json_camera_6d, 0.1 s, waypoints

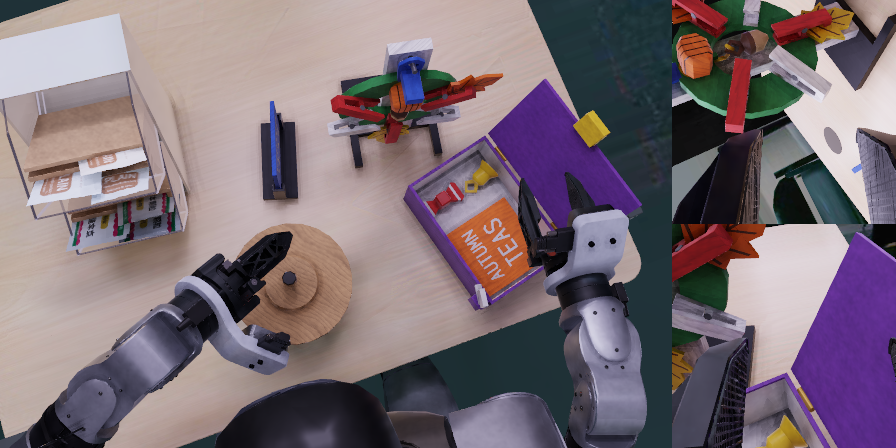R 213 -38 796, -18 -89 43, 98 -14 11, 42. L -57 26 782, 60 -53 60, -47 36 80, 30. Camera 968, 0 -20 -98
{"right": {"position": [0.213, -0.038, 0.796], "rotation": [0.038, -0.438, -0.898, 0.984, -0.141, 0.111], "gripper": 0.042}, "left": {"position": [-0.057, 0.026, 0.782], "rotation": [0.642, 0.766, 0.031, -0.473, 0.365, 0.802], "gripper": 0.030}}

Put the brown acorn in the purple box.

{"right": {"position": [0.169, -0.042, 0.808], "rotation": [0.036, -0.382, -0.924, 0.988, -0.126, 0.090], "gripper": 0.038}, "left": {"position": [-0.087, 0.033, 0.781], "rotation": [0.734, 0.679, 0.005, -0.417, 0.445, 0.792], "gripper": 0.029}}
